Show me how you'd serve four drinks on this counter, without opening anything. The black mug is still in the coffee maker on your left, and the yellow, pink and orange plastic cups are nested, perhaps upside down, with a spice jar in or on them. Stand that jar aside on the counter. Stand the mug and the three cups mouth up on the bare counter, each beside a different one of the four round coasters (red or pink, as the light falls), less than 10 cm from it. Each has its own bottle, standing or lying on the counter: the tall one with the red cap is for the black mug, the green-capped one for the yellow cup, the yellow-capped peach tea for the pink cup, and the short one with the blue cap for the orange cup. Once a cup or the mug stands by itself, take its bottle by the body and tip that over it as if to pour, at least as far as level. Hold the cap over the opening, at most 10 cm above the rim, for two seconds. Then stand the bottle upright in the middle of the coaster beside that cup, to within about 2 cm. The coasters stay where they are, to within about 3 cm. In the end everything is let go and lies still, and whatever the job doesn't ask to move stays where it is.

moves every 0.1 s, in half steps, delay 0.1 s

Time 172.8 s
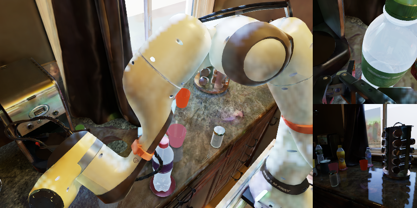C542 R443654365490557581599498514088e542547344

R497514508
R496510502
R498508501
R498508501
R498508501
R498508501
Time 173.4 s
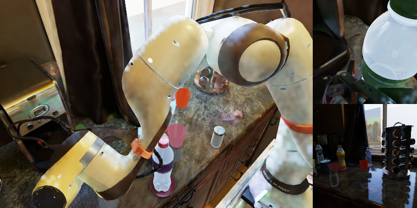C542 R443656367490558581599498514088e541548345

R498506501
R498504501
hold
hold
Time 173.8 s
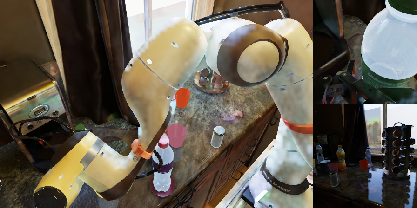C542 R443657367490557581599500512088e541548345

hold
hold
hold
hold
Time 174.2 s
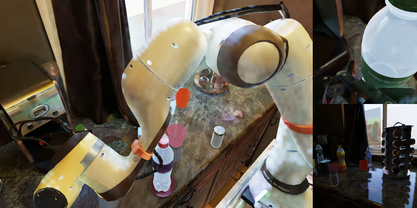C542 R443657367490557581599500513088e541548345

hold
R498498501500498500460
R498498501500498500460
R500500500500498500460
R500500500499500498460
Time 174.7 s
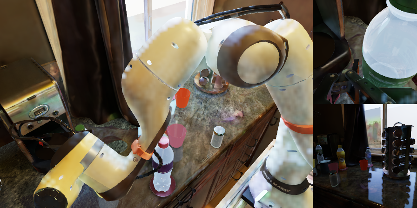C542 R443657367489557581599500513066e541548345

R502500499499500498460
R503502501499500498460
R502476499499496498460
R500450500499490498460
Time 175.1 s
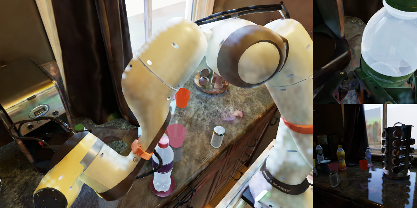C542 R442657367489557582599500513058e541547345

R500410500499488498460
R503372503499486498490
R519362503501486497490
R533370502503484497490
